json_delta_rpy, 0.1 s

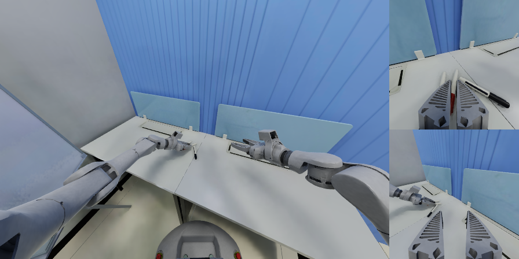R 520 -231 230, 82 34 -46, 38 -92 0, 75. L 716 60 22, 53 -61 -59, -76 -66 0, 16. Base. Camera 54 23 664, 81 -1 -59, -1 -100 0

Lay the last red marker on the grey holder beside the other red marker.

{"right": {"grip": 0.63}, "left": {"position": {"x": -1.4, "y": 0.0, "z": 5.1}, "rotation": {"roll": 0.1, "pitch": 0.2, "yaw": -0.1}, "grip": 0.09}}
